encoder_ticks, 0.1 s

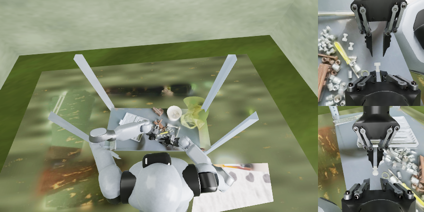R joints -66 57 -2 99 1 -24 -39, 355 -21 79, 31 66 -68, 90 -43 0, 26. L joints -4 -60 75 -88 -10 29 48, 376 20 78, -10 -20 -97, -91 42 0, 10. Camera -5 -11 1400, 49 -3 -87, -9 -100 -2
1299,2699,2030,3174,2065,1779,1609,26,2000,1360,2898,1052,1934,2380,2596,10

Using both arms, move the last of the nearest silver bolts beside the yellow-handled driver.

1302,2699,2027,3172,2063,1781,1607,27,2001,1360,2896,1048,1932,2383,2595,0
